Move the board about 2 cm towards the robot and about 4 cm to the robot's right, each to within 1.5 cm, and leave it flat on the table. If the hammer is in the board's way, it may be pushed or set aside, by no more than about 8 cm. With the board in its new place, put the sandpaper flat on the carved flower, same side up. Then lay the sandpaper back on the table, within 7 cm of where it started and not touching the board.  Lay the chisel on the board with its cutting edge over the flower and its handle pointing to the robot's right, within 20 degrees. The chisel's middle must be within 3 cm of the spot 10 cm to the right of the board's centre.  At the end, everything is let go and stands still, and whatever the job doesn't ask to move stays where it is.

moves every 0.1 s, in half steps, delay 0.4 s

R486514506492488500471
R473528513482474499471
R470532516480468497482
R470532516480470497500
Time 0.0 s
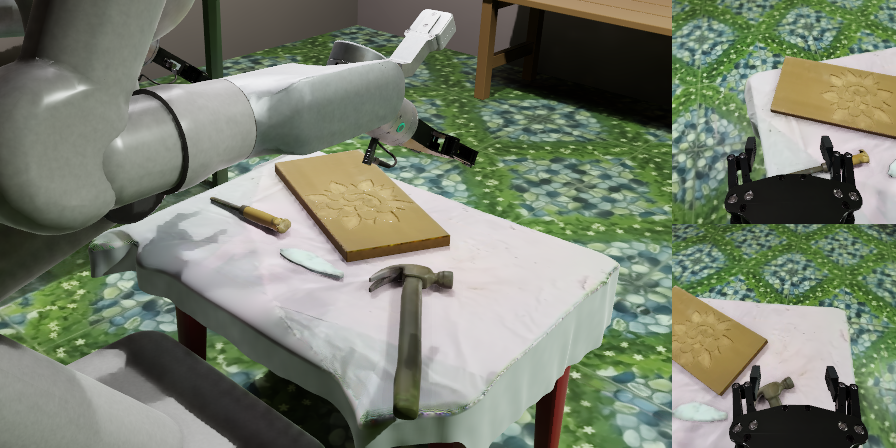C529 R536609496550556567580499441070e452564392 L452615575564560548559502419070e346563498

R469534514480470497500
R469532517480468497500
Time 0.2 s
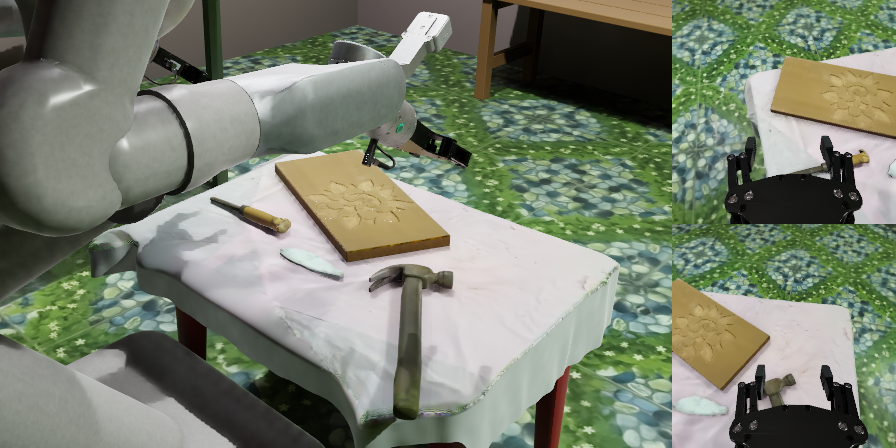C529 R533612497544560567585496448045e455564391 L452615575564560548559502419070e346563498

R472532514480470497500
R472530514480470497500
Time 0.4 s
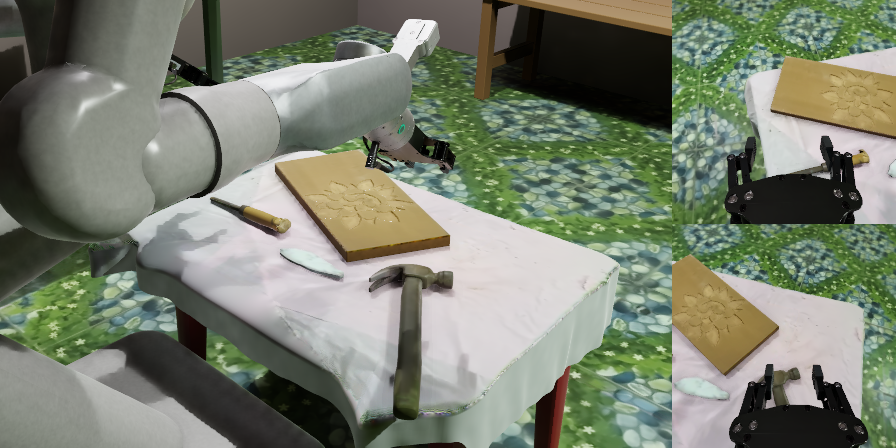C529 R530616498537564567590492458042e461564389 L452615575564560548559502419070e346563498

R470532516480468497500
R472530517480468497500
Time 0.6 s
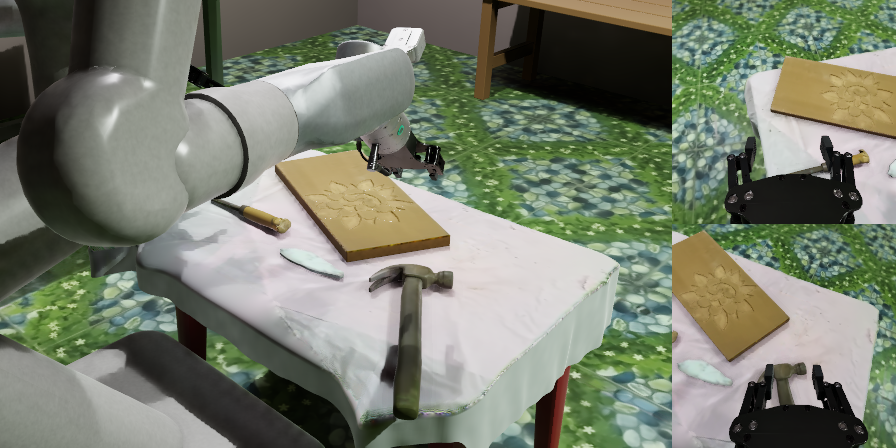C529 R526620500530569566595489470042e467564388 L452615575564560548559502419070e346563498

R473532516480470497500
R473530516480470497500
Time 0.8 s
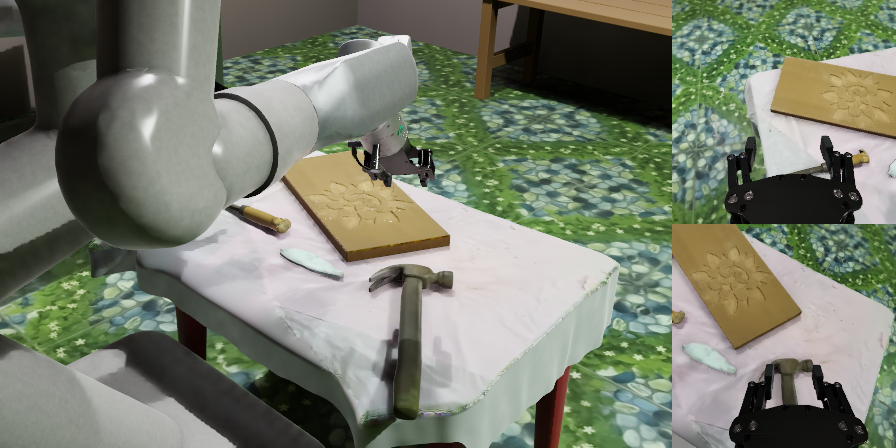C529 R523623501523574563597486481042e474563388 L452615575564560548559502419070e346563498

R473530516480470497500
R475530517482470496500
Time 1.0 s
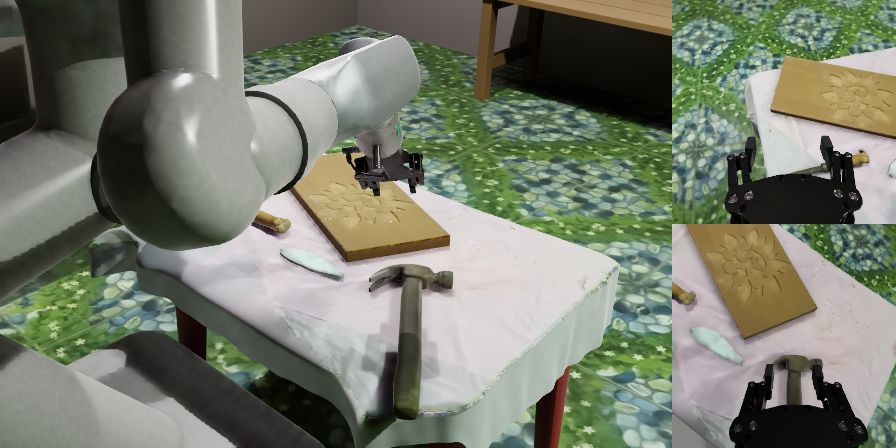C529 R519627502516578560599485493042e480563390 L452615575564560548559502419070e346563498

R475530517480470497500
R473530516480470497500
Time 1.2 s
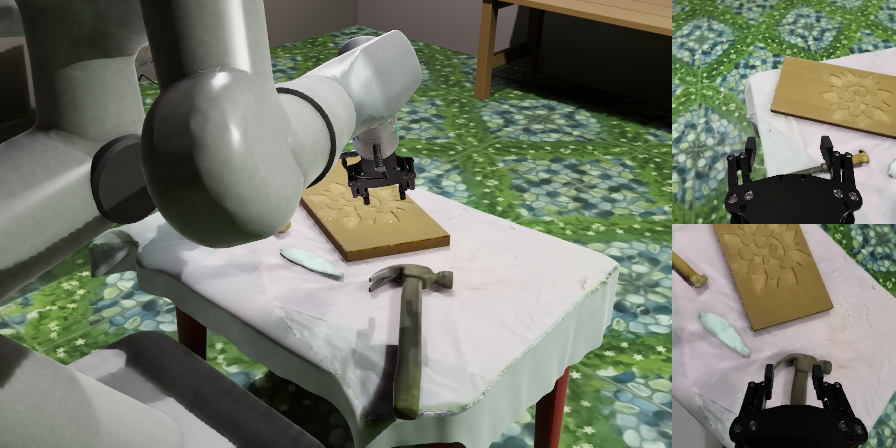C529 R516630504510583555599485505042e487564392 L452615575564560548559502419070e346563498

R477530517482468496500
R476530516480468497500
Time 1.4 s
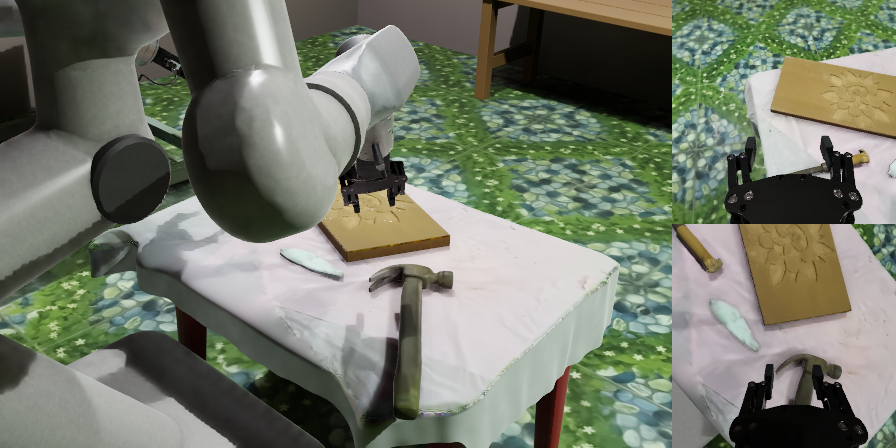C529 R512634505505586550597484517042e492564396 L452615575564560548559502419070e346563498

R477530517480470497500
R475528520482470496500
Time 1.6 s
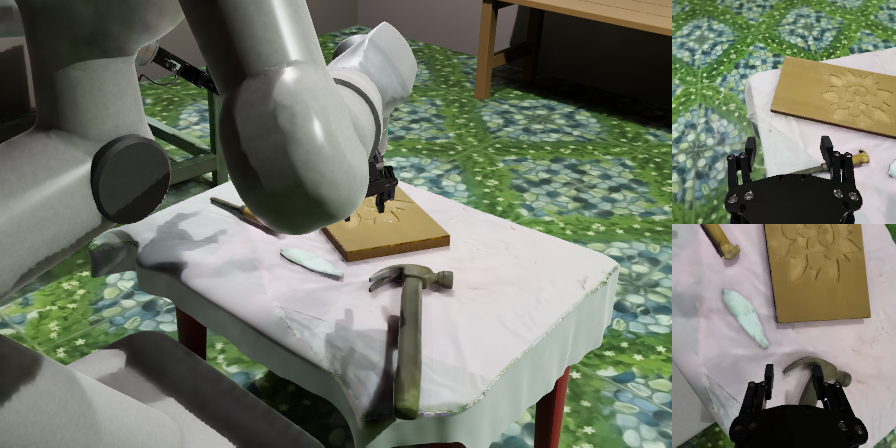C529 R509637506500590544595486529042e498564400 L452615575564560548559502419070e346563498

R476532518482470496500
R477532520480470497500
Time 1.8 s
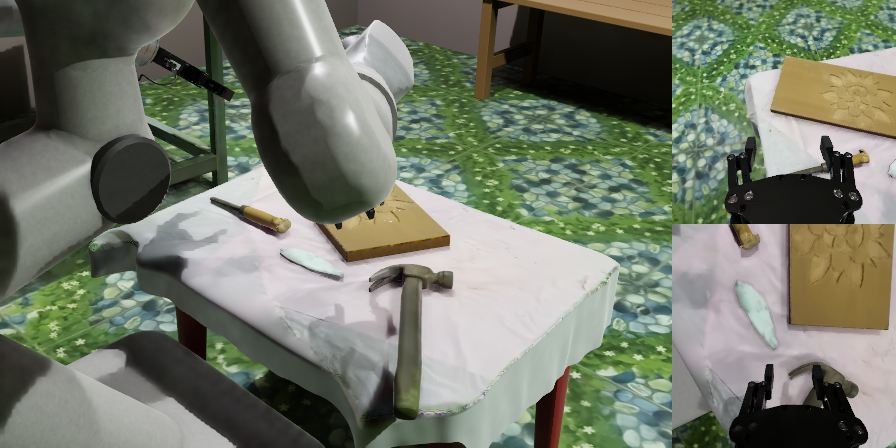C529 R506641507496593537590488541042e502564406 L452615575564560548559502419070e346563498

R483536517480470497500
R489538517483470497500
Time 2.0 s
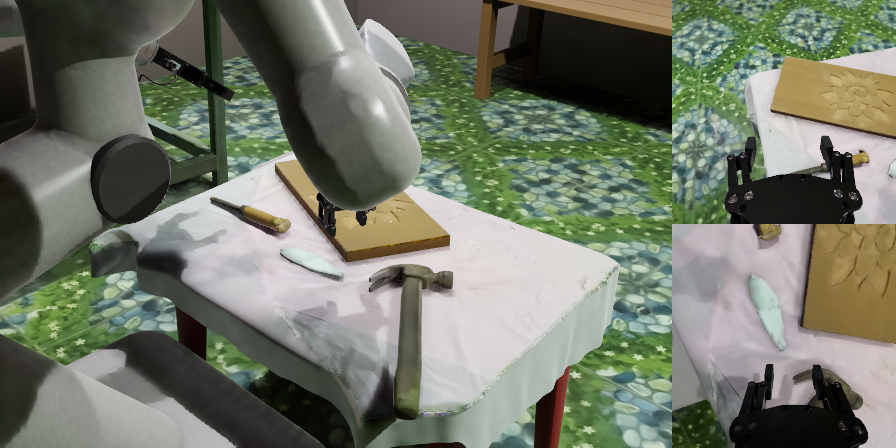C529 R503644508493595529585491552042e506564412 L452615575564560548559502419070e346563498

R496522510490482499500
R500520508496494499500
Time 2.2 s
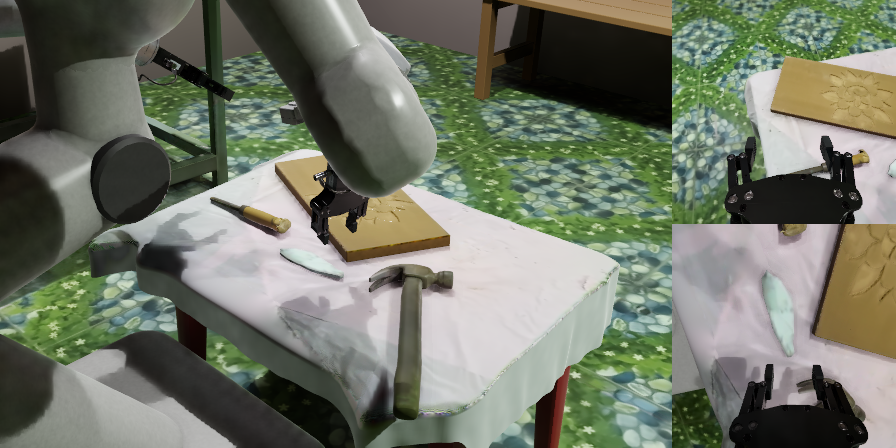C529 R500648509491597520579495561042e509564419 L452615575564560548559502419070e346563498

R501526504
R499528504499498499500
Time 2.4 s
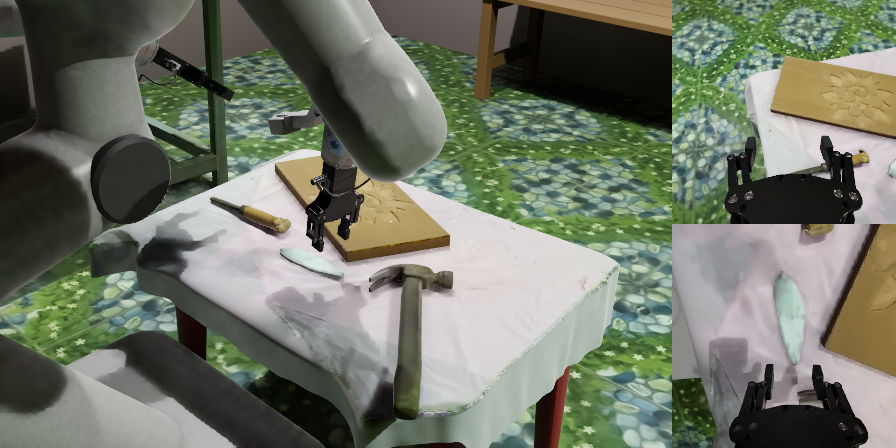C529 R498653510489599513572499570042e510564426 L452615575564560548559502419070e346563498

R500522503
R497518503
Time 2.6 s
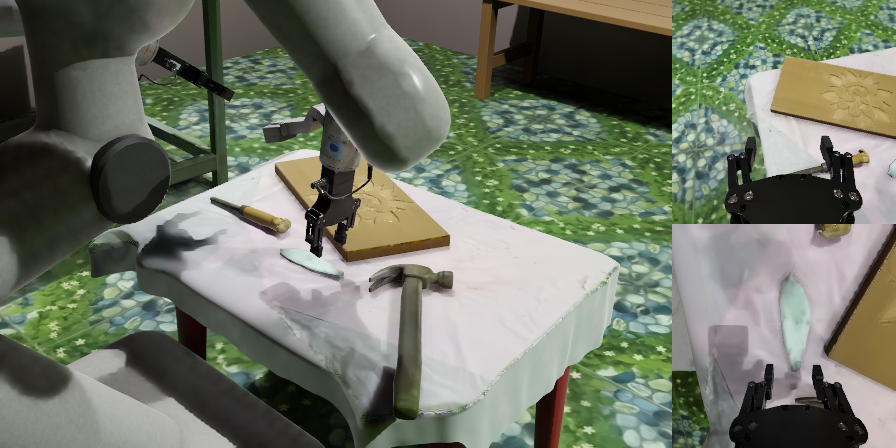C529 R499654511489599511570499572042e510564429 L452615575564560548559502419070e346563498

R499516501500498500500
R497516500
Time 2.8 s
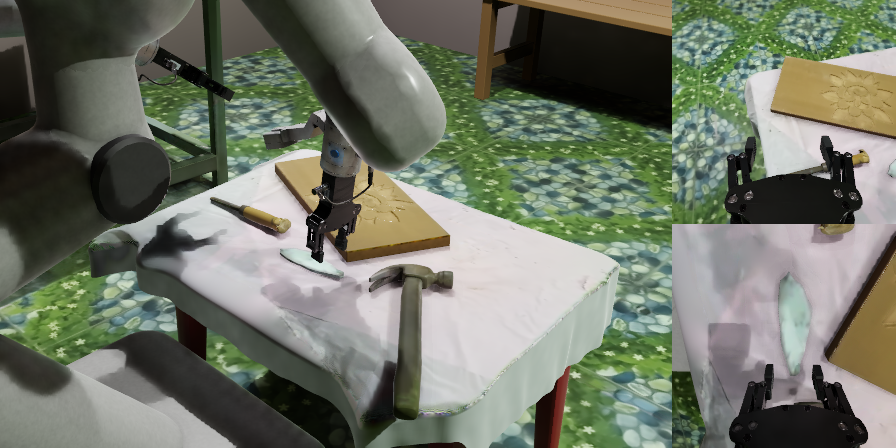C529 R499657511490599511569499572042e509564430 L452615575564560548559502419070e346563498

R497516500497498500500
R496516499
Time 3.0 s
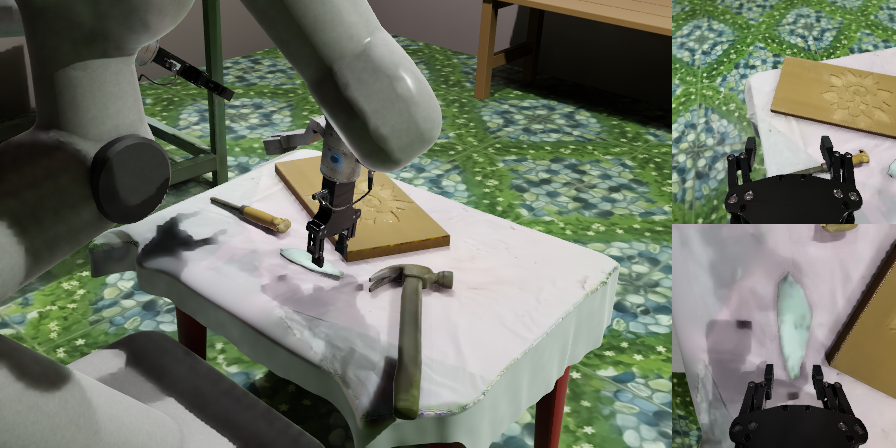C529 R499659512490599511569499572042e509565431 L452615575564560548559502419070e346563498

R499510501
R500504503
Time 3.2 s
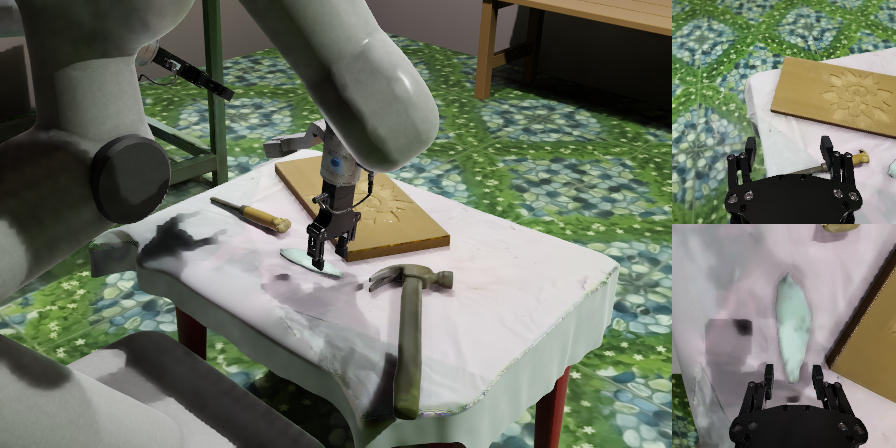C529 R499660512490599511569499573042e508565432 L452615575564560548559502419070e346563498

hold
hold
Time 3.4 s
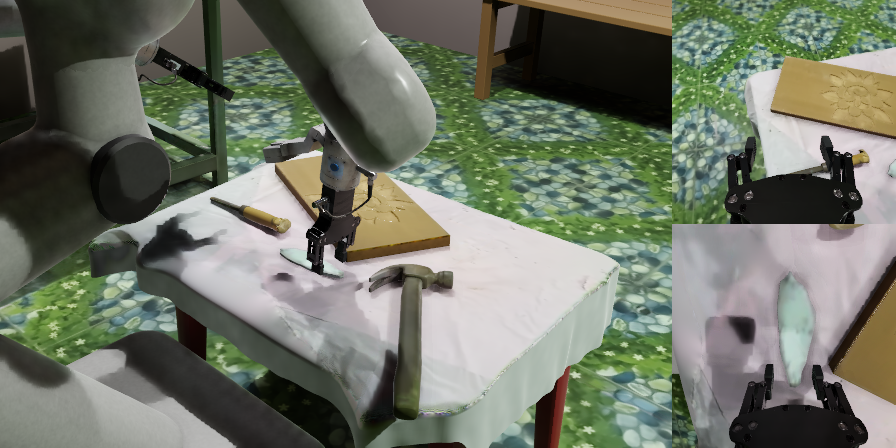C529 R498662512490599509568500573042e508565433 L452615575564560548559502419070e346563498

hold
hold
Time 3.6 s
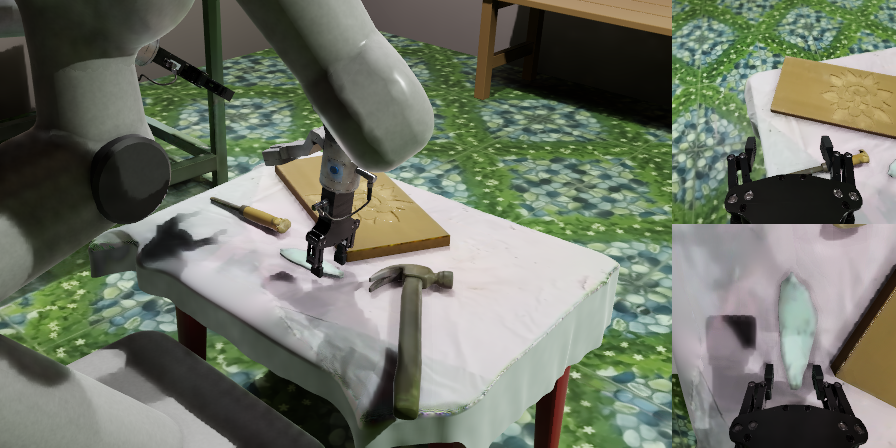C529 R498662512490599509568501573042e507565433 L452615575564560548559502419070e346563498

R503506500
R504512501
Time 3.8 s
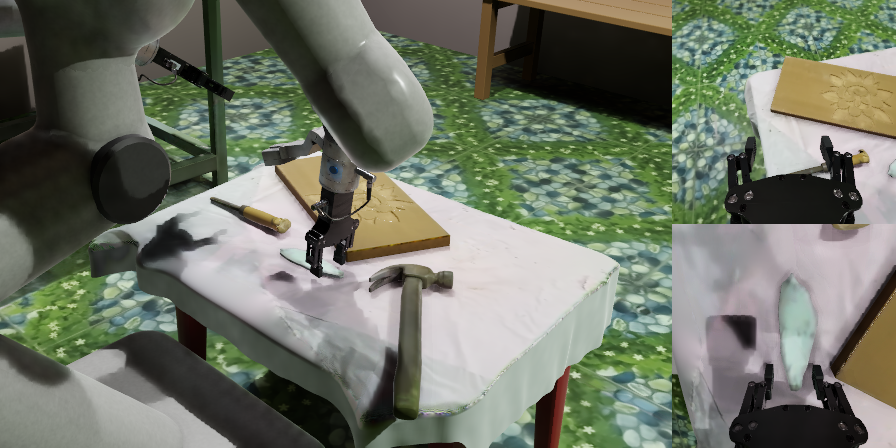C529 R498662512490599509568500573042e507566433 L452615575564560548559502419070e346563498

R503514500
R503512500
R503510500
R500504500
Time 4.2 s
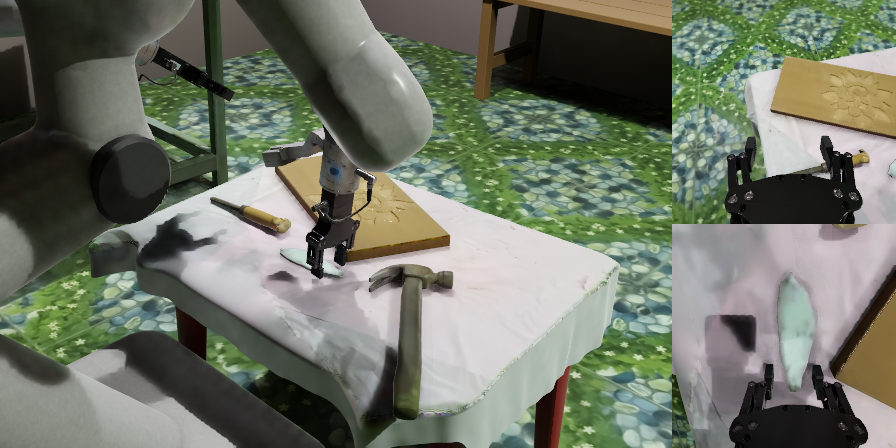C529 R499664512490599509568500573042e507566434 L452615575564560548559502419070e346563498

hold
hold
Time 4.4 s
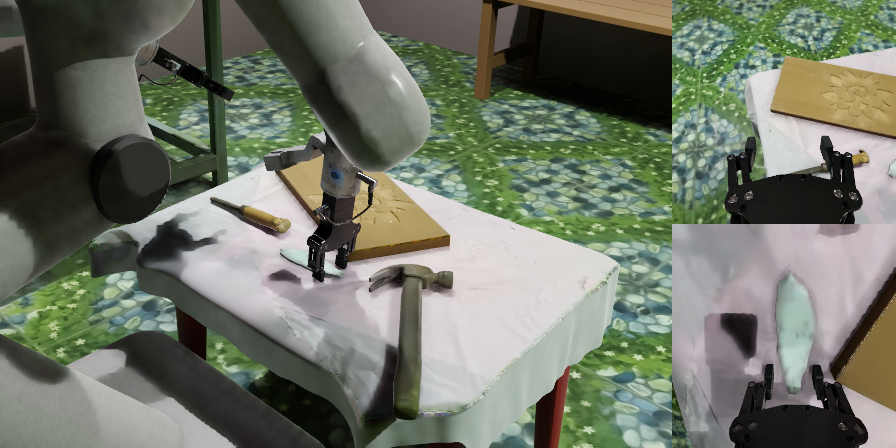C529 R499665512490599509568500573042e507566434 L452615575564560548559502419070e346563498

hold
hold
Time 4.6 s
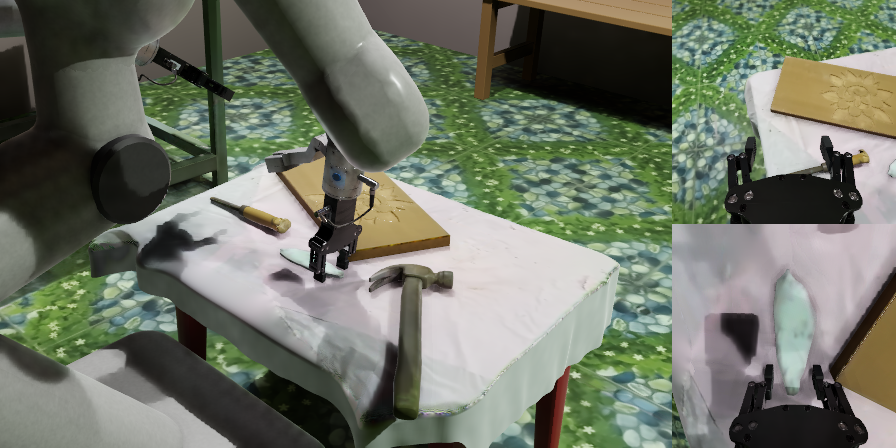C529 R499665512490599509568500573042e506566434 L452615575564560548559502419070e346563498

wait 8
R499502499500500500494
R499502499500500500494
R499502499500500500488
R497500497500498500488
R497500497500498500488
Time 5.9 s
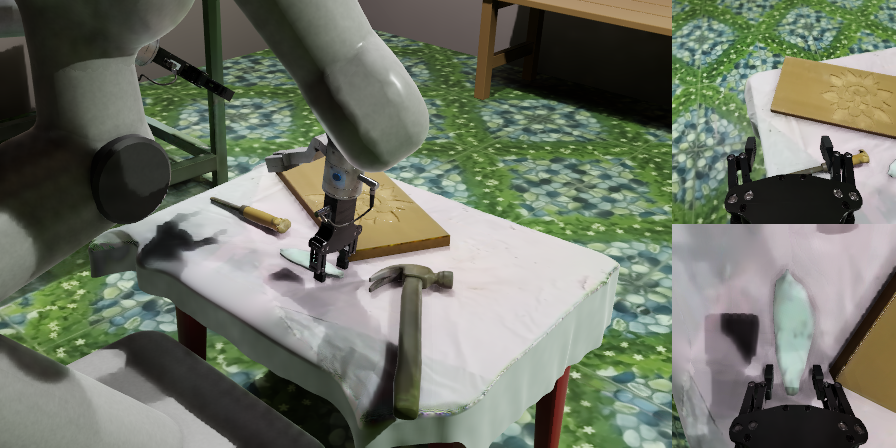C529 R499665512490599509568500573041e506566434 L452615575564560548559502419070e346563498

R499500499500500500488
R500500497500500500488
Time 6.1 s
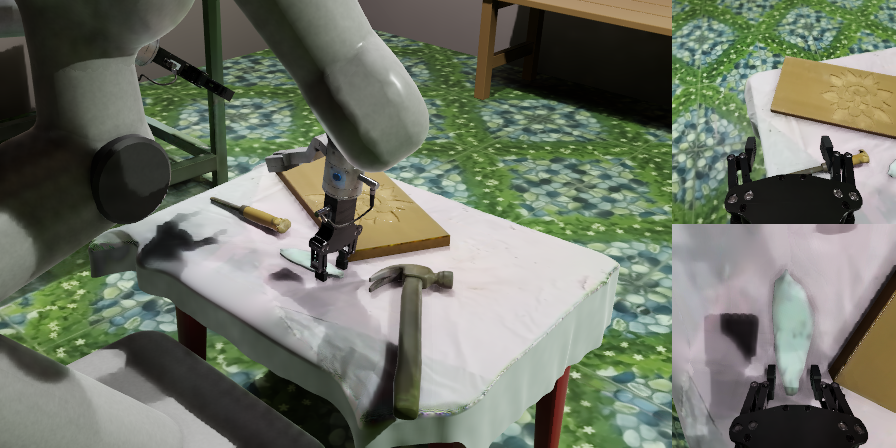C529 R499665512490599510568500573034e506566434 L452615575564560548559502419070e346563498

R500500497500500500488
R500500497500500500494
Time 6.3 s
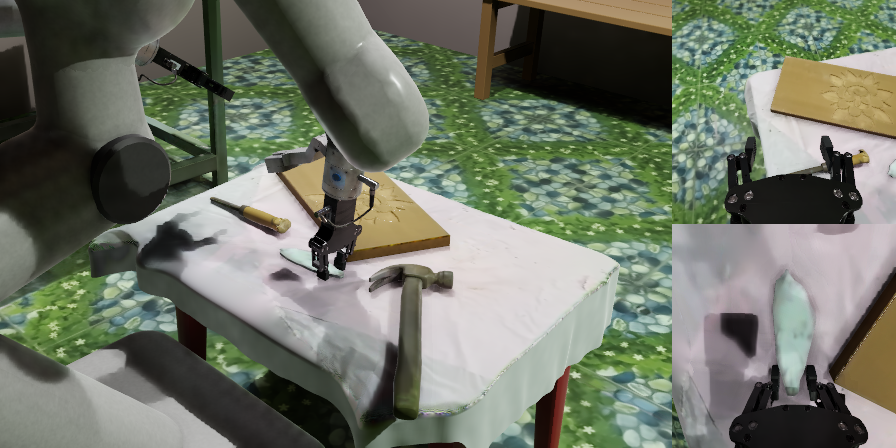C529 R499665512490599510568500574025e506566434 L452615575564560548559502419070e346563498

R500500500500500500494
R500480500500500500494
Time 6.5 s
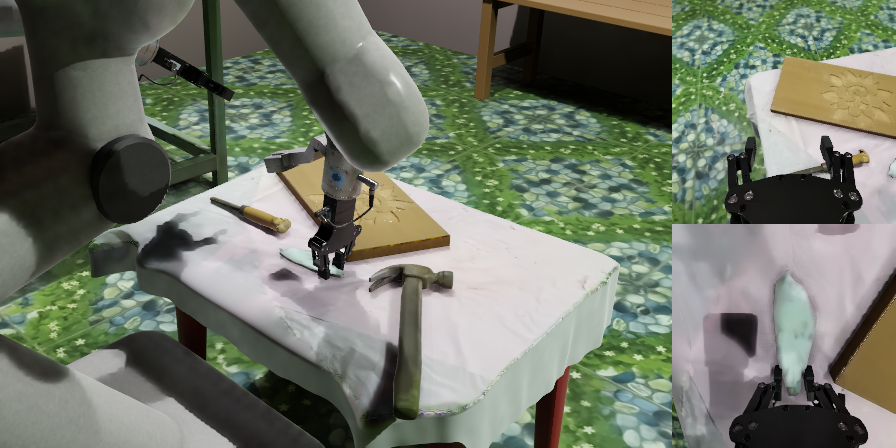C529 R499665512490599510568500574023e506566434 L452615575564560548559502419070e346563498

R499460499500500500504
R523446480
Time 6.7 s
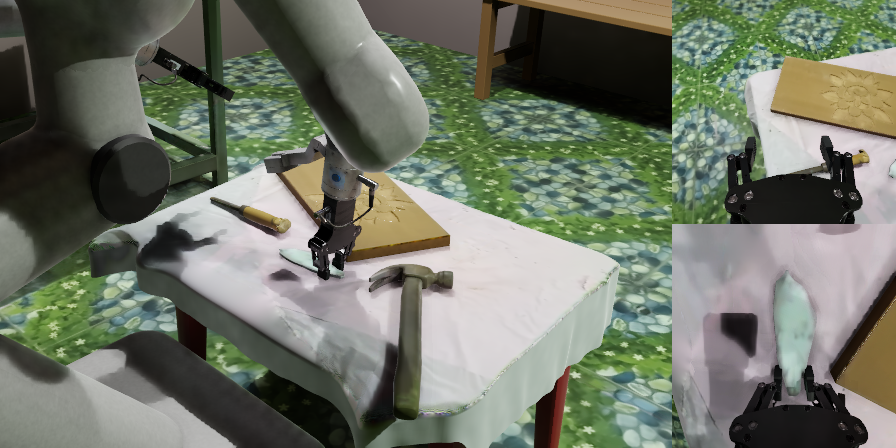C529 R499665512490599510568500574023e506566434 L452615575564560548559502419070e346563498

R548440460
R540462472
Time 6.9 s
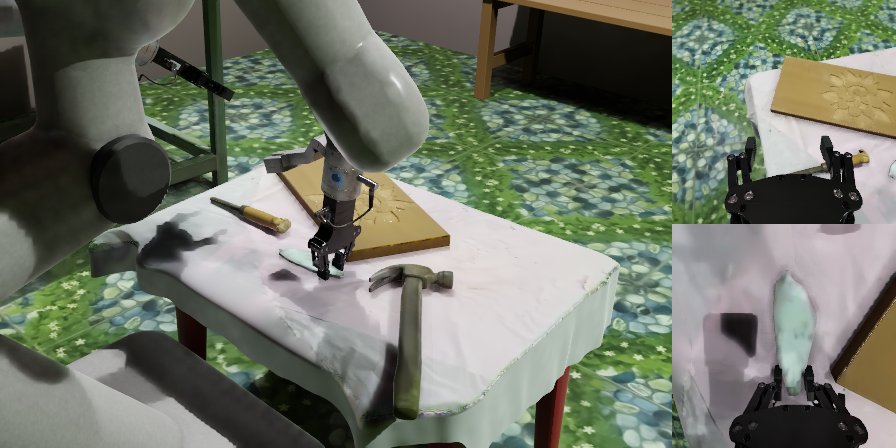C529 R499664512490599509568500574023e507566433 L452615575564560548559502419070e346563498

R516486493
R499496501
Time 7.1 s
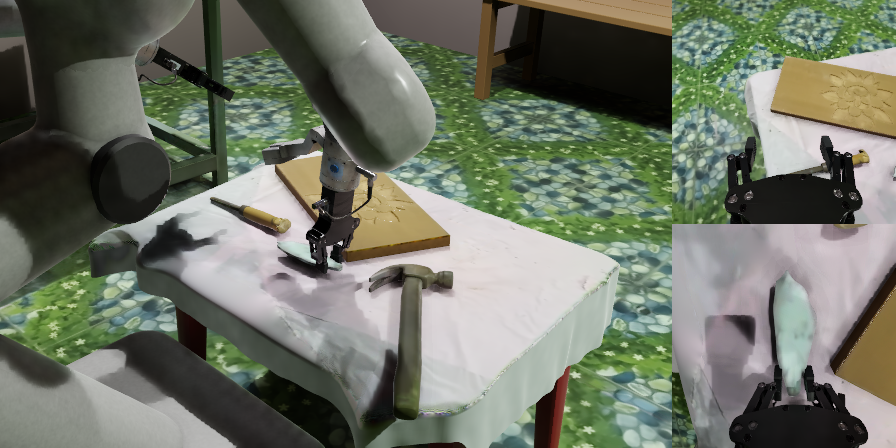C529 R499659510489599509567500574023e510564430 L452615575564560548559502419070e346563498

hold
hold
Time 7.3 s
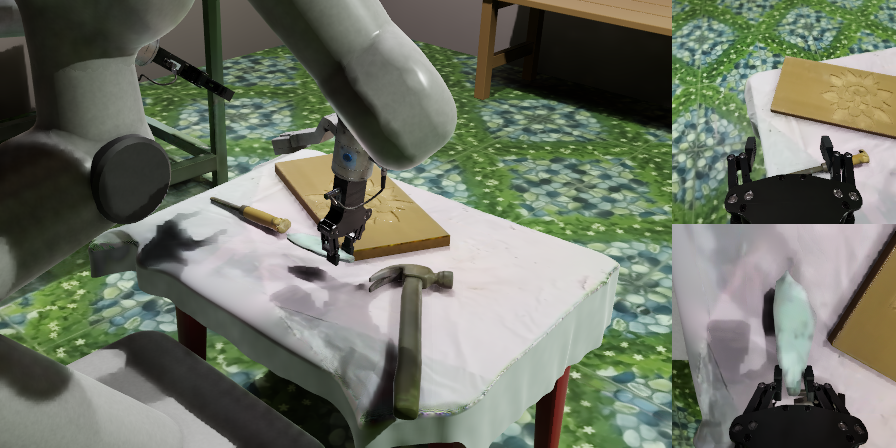C529 R505654506490599509568500574023e512562427 L452615575564560548559502419070e346563498

L520518514494502500500
L540534528490504499500
